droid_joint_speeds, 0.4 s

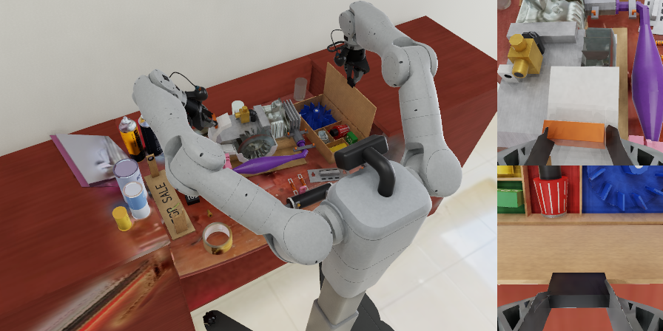R joints -138 77 82 -50 76 -12 77, 523 -384 239, 0 -15 -99, 100 -3 0, 36. L joints 147 56 -129 -53 -80 -9 -80, 537 170 278, 5 -66 -75, -99 9 -14, 37. Camera -363 525 1178, 57 -31 -76, -48 -88 0

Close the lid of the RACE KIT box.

[0.01, 0.02, 0.00, -0.03, 0.01, 0.02, -0.01, 0.62, 0.00, 0.00, 0.00, 0.00, 0.00, 0.00, 0.00, 0.64]
